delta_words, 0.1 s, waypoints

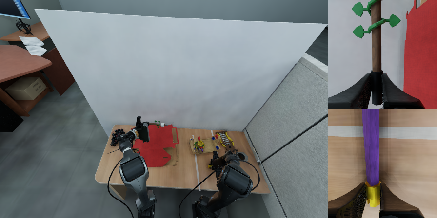R 347 906 338, -14 98 16, -5 16 -99, 19. L -96 734 554, 47 35 81, 11 89 -45, 15. Camera 924, 2 72 69, 100 -3 0

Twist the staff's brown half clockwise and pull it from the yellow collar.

R up 1 away 1 tipaway 0 close 13 L left 14 up 4 away 13 tipaway 2 cw 2 tipright 2 close 15
